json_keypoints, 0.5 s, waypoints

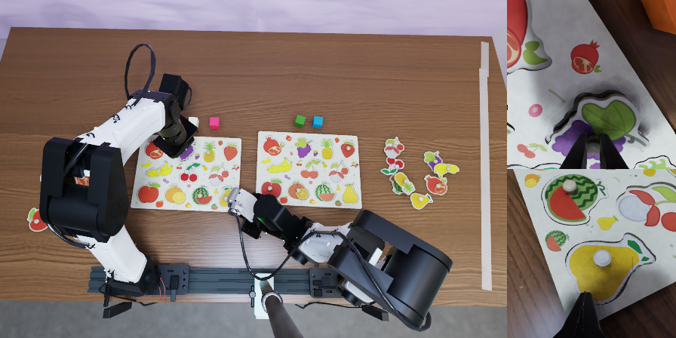R 184 39 18, 36 70 -61, 90 -44 2, 0. L 349 191 30, 2 -1 -100, 79 -61 2, 11. Camera 60 0 795, 29 -1 -96, 1 -100 1
{"right": {"points": [140.8, -45.3, 92.1, 174.9, 43.4, 18.2, 192.8, 34.6, 18.6]}, "left": {"points": [347.1, 192.1, 149.7, 361.6, 181.8, 30.1, 337.3, 200.7, 29.4]}}

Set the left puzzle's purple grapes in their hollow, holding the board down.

{"right": {"points": [136.9, -51.2, 83.7, 167.6, 32.8, 3.0, 185.5, 24.0, 3.1]}, "left": {"points": [347.4, 191.5, 142.4, 355.7, 184.2, 22.3, 336.3, 199.2, 22.5]}}
